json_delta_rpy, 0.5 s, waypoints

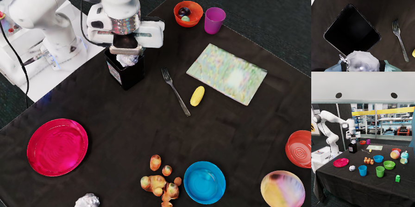R 371 28 193, 3 -5 -100, 78 62 0, 56. Camera 749 -270 775, -31 34 -89, 74 67 0

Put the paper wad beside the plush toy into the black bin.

{"arm": {"position": {"x": -35.3, "y": 11.8, "z": -0.8}, "rotation": {"roll": 1.6, "pitch": 1.2, "yaw": -0.5}, "grip": 0.65}}
